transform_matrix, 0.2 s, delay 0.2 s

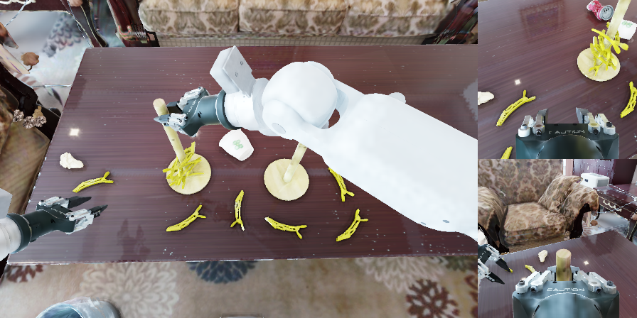R 610 152 297, 31 81 -50, 93 -36 0, 22. L 482 341 118, 53 -24 -81, -41 -91 1, 50. Camera 302 0 707, 45 -1 -89, -1 -100 1
right matrix: 0.177 0.935 0.308 0.610 0.470 -0.355 0.808 0.152 0.865 0.002 -0.502 0.297; gripper: 0.022
left matrix: 0.742 -0.411 0.530 0.482 -0.330 -0.912 -0.244 0.341 0.583 0.006 -0.812 0.118; gripper: 0.050

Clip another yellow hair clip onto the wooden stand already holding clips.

right matrix: 0.180 0.935 0.305 0.609 0.473 -0.354 0.807 0.152 0.862 -0.001 -0.506 0.295; gripper: 0.008
left matrix: 0.614 -0.634 0.470 0.451 -0.502 -0.773 -0.388 0.468 0.609 0.003 -0.793 0.080
